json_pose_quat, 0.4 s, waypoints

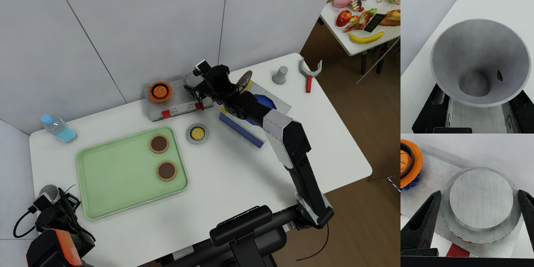R 565 -100 140, 81 32 -48, 37 -93 0, 78. L 365 495 28, 82 37 -43, 41 -91 -1, 39. Camera 91 58 903, 34 -13 -93, -35 -94 0
{"right": {"position": [0.565, -0.100, 0.140], "rotation": [0.097, -0.847, -0.160, -0.498], "gripper": 0.078}, "left": {"position": [0.365, 0.495, 0.028], "rotation": [0.113, -0.828, -0.174, -0.522], "gripper": 0.039}}

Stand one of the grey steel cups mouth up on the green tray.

{"right": {"position": [0.557, -0.134, 0.194], "rotation": [0.083, -0.847, -0.135, -0.507], "gripper": 0.079}, "left": {"position": [0.376, 0.461, 0.066], "rotation": [0.091, -0.833, -0.142, -0.527], "gripper": 0.000}}
